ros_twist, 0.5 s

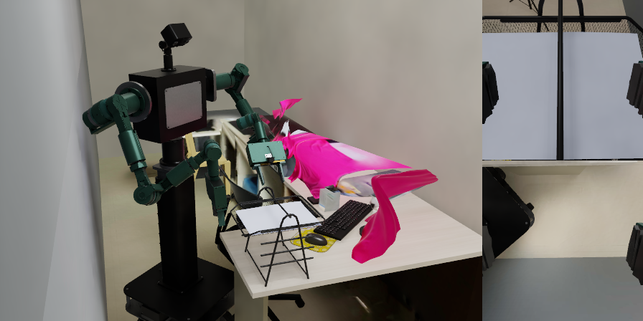R 380 -226 260, 5 7 -100, 77 -63 0, 80. L 493 -9 369, 55 -45 -71, -63 -77 0, 78. Camera 1326 -1482 1070, -52 78 -34, 83 56 0

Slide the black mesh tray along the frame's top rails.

finished: true
